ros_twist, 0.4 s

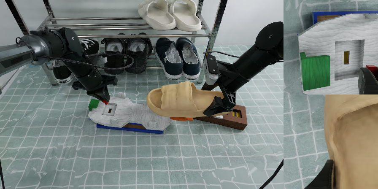R 348 -159 137, 6 42 -91, 99 -15 0, 83. L 391 153 109, 8 -30 -95, -16 -94 29, 8. Camera 2 35 527, 69 0 -72, -1 -100 0

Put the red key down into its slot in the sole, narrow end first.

right_twist: {linear: {x: 0.000, y: 0.000, z: 0.000}, angular: {x: 0.00, y: 0.00, z: 0.00}}
right_gripper: {position: 0.060}
left_twist: {linear: {x: -0.006, y: -0.002, z: -0.045}, angular: {x: 0.01, y: 0.01, z: 0.00}}
left_gripper: {position: 0.000}
